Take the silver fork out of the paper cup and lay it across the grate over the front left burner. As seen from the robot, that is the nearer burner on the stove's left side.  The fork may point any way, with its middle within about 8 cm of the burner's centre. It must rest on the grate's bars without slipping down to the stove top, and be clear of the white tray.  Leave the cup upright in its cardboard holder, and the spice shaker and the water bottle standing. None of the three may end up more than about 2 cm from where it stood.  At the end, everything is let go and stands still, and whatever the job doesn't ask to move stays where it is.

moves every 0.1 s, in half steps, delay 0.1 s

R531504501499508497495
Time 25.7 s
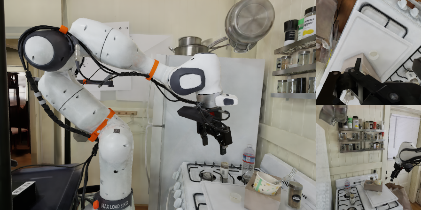C505 R555556402520597513458497591087e424477380

R560508503500516496495
R572508502500520496500
R587510503498524495494
R599510505498526495494
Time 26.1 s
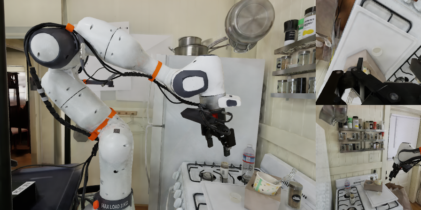C505 R560557402523597512463498593081e428474381

R608510506498528495495
R587508503499522497500
R589508503500524496494
R597506502501526494494
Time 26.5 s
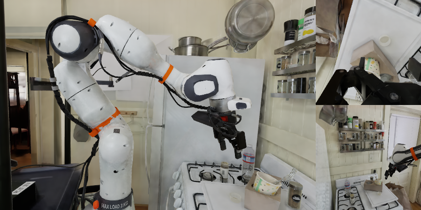C505 R572559403527596509472499596075e439469384

R606506502499530493494
R584506500500524496500
R589508500498524495494
R596508499499526493494
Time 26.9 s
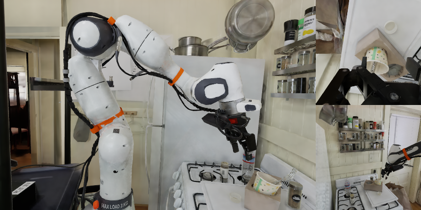C505 R584560404531595506483500599069e451465388

R606508498499528493495
R586508496498522495500
R591510495497524494493
R597508493497526494493
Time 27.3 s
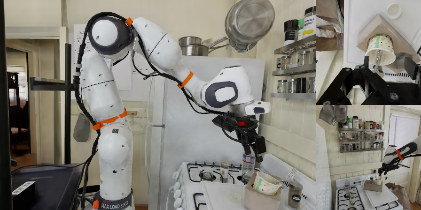C505 R595561404534594503494499600063e462464391

R603508494496526491495
R589506495497522494500
R582508496497520494494
R574506494498518495494
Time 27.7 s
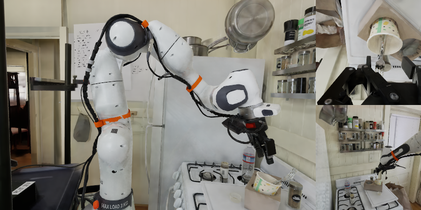C505 R607563405537593499505500600057e472464394

R567502493498516495494
R558502493498514495500
R551500493497512494500
R544500494496512495500
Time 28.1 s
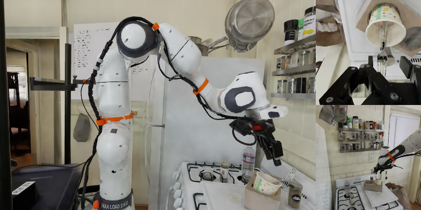C505 R614564405538592496511500599051e479465395

R539498496497510496500
R536498497497510496500
R535498494497508496500
R533498493497508496500
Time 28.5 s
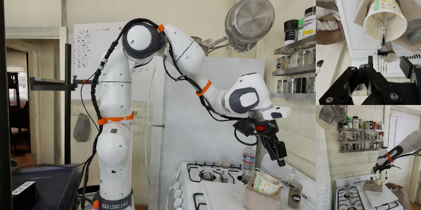C505 R618564405539592494515500599051e483465396

R526498494499506497500
R522498493499506497500
R515498492
R513496493
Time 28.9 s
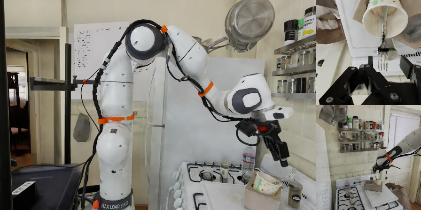C505 R620565405539592493517500599051e485466396

R512496495
R512496495
R509498496
R506498497
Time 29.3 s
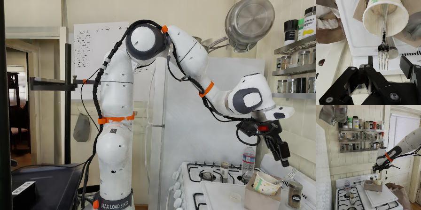C505 R621564404539592493518500598051e486466396

R504500497
hold
hold
hold
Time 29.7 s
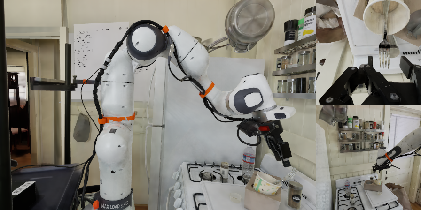C505 R622564404540591492519500598051e486466396

hold
R507528504
R512550507
R516566509
R510556507
R512550504
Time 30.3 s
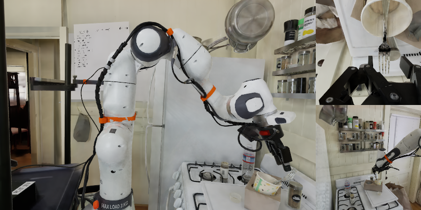C505 R624570405540591492519500598051e490467396

R511538501
R512532499
R511528497
R512522495
